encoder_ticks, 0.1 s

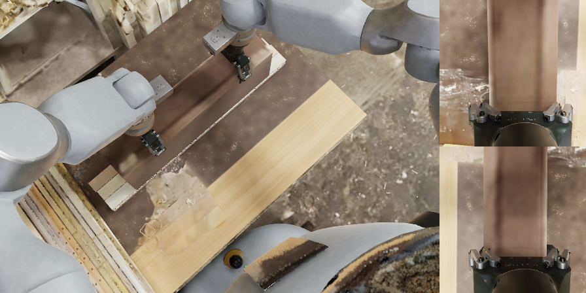R joints -18 58 -43 62 -16 -15 -63, 514 -215 145, 3 12 -99, 98 17 5, 83. L joints -16 -87 116 -66 -85 34 14, 470 41 142, 4 1 -100, -99 -16 -4, 85. Camera 113 60 1246, 22 -14 -97, -54 -84 0
1844,2702,1554,2755,1868,1882,1328,83,1870,1053,3371,1298,1081,2440,2213,85

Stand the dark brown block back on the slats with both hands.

1840,2704,1554,2750,1866,1880,1336,42,1879,1052,3374,1299,1083,2437,2213,44
